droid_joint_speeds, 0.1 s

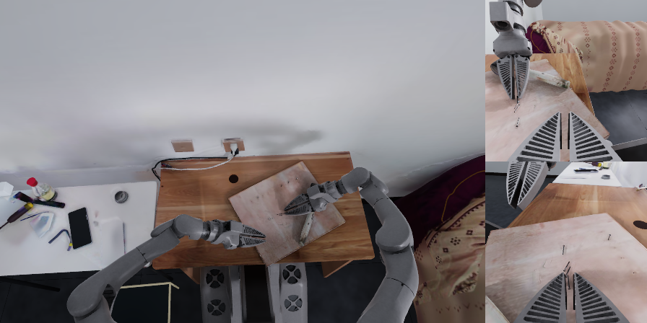R joints -10 -43 -117 -44 64 34 75, 508 -157 31, -12 77 -63, 99 16 0, 11. L joints 37 69 72 -118 -44 12 -43, 383 -32 91, -4 -84 -54, -100 5 0, 11. Camera 80 50 1302, 47 -2 -88, -6 -100 -1

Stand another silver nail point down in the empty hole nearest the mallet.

[0.01, -0.04, -0.02, -0.09, 0.01, -0.09, -0.05, 1.00, 0.00, 0.00, 0.00, 0.00, 0.00, 0.00, 0.00, 0.90]
